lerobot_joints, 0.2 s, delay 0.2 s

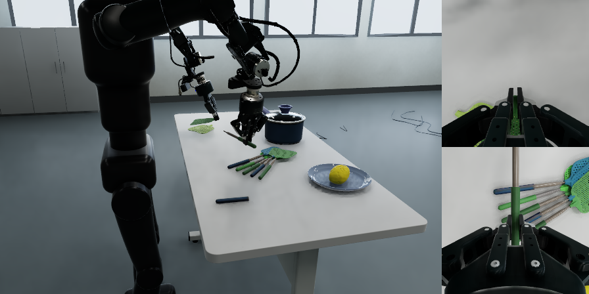R joints 103 -12 -50 72 -113 -3 37, 376 -121 113, -1 25 -97, 95 31 7, 13. L joints -77 51 30 -96 -115 15 -15, 353 311 75, 36 -15 -92, -32 -95 3, 8. Camera 69 -1220 509, 18 92 -35, 98 -19 0
{"right_j1.pos": 103.2, "right_j2.pos": -11.8, "right_j3.pos": -49.9, "right_j4.pos": 71.9, "right_j5.pos": -112.9, "right_j6.pos": -3.2, "right_j7.pos": 37.0, "right_grip.pos": 15, "left_j1.pos": -76.7, "left_j2.pos": 51.3, "left_j3.pos": 30.2, "left_j4.pos": -95.7, "left_j5.pos": -115.2, "left_j6.pos": 15.5, "left_j7.pos": -14.6, "left_grip.pos": 9}

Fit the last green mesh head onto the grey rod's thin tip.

{"right_j1.pos": 103.2, "right_j2.pos": -11.8, "right_j3.pos": -49.9, "right_j4.pos": 71.9, "right_j5.pos": -112.9, "right_j6.pos": -3.2, "right_j7.pos": 37.0, "right_grip.pos": 0, "left_j1.pos": -75.8, "left_j2.pos": 51.1, "left_j3.pos": 30.8, "left_j4.pos": -100.5, "left_j5.pos": -105.0, "left_j6.pos": 10.3, "left_j7.pos": -11.6, "left_grip.pos": 0}
